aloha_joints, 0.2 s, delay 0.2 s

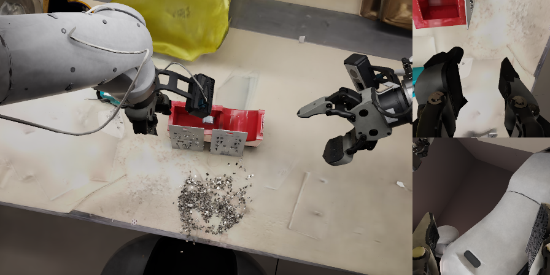R joints 14 -41 -23 -78 71 35 78, 380 -144 280, -37 75 -54, -52 -66 -55, 87. L joints -42 -82 68 -95 -15 -36 -21, 371 132 177, -16 -13 -98, -98 -8 18, 31. Camera 233 4 926, 17 3 -99, 19 -98 0
[-0.736, -1.436, 1.194, -1.652, -0.269, -0.628, -0.367, 0.26, 0.244, -0.710, -0.396, -1.360, 1.243, 0.617, 1.358, 0.72]

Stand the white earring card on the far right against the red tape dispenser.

[-0.823, -1.196, 1.290, -1.729, -0.037, -0.715, -0.317, 0.26, 0.244, -0.710, -0.396, -1.360, 1.243, 0.617, 1.358, 0.72]
